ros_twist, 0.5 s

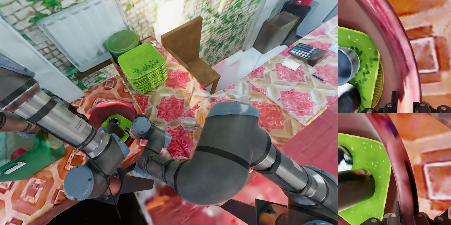R 284 366 123, 5 45 -89, -12 -89 -45, 13. L 330 748 124, -2 -17 -98, 12 98 -17, 21. Camera 72 3 962, 43 18 -88, 20 -97 -10

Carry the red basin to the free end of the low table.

right_twist: {linear: {x: 0.000, y: 0.000, z: 0.000}, angular: {x: 0.00, y: 0.00, z: 0.00}}
right_gripper: {position: 0.054}
left_twist: {linear: {x: 0.001, y: 0.000, z: 0.002}, angular: {x: 0.01, y: 0.00, z: 0.00}}
left_gripper: {position: 0.061}
